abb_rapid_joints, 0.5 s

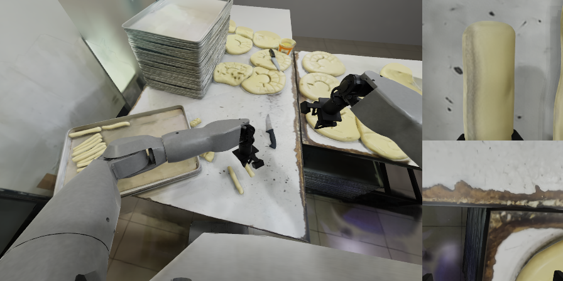R joints -41 -63 45 101 25 -35 87, 572 -377 251, 13 -5 -99, 99 -9 13, 66. L joints 53 22 -84 -88 -11 1 80, 425 -94 78, -34 -18 -92, -48 88 1, 24. Torso joints -68. Base. Head 2 60. Camera 156 65 765, 50 2 -87, 4 -100 0
T_ROB_R: MoveAbsJ [-40.9,-63.1,45.5,101.3,25.0,-34.5,86.9], vmax, fine, tool0;
T_ROB_R: g_MoveTo 65.6;
T_ROB_L: MoveAbsJ [52.9,22.4,-83.9,-88.0,-11.4,1.5,79.6], vmax, fine, tool0;
T_ROB_L: g_MoveTo 23.5;
Set_torso [-68.1];
Set_base [0.0,0.0,0.0];
Set_head [2.5,60.4];

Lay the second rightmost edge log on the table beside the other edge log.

T_ROB_R: g_MoveTo 66.5;
T_ROB_L: MoveAbsJ [52.7,19.5,-86.4,-83.6,-11.7,-2.4,77.4], vmax, fine, tool0;
T_ROB_L: g_MoveTo 19.1;
Set_head [2.3,60.4];
